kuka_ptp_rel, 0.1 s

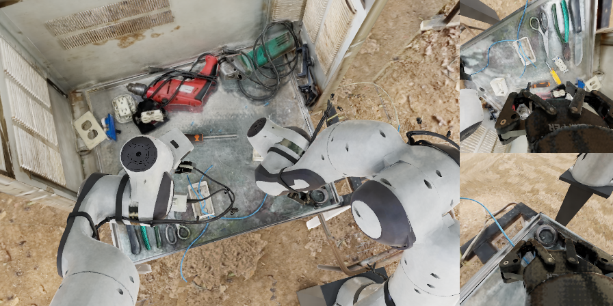R joints -2 29 17 -131 -28 112 -5, 333 -284 17, -54 -46 -71, -64 76 0, 57. L joints -31 -4 10 -141 0 147 -3, 484 122 203, 17 -6 -98, 34 94 0, 88. Camera 178 42 1255, 28 -8 -96, -27 -96 0

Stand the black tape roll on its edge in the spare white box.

R: PTP_REL {A1 -0.11, A2 -1.77, A3 0.35, A4 -0.50, A5 0.79, A6 -1.02, A7 -0.73}
R: GRIP(15.8)
L: GRIP(87.8)
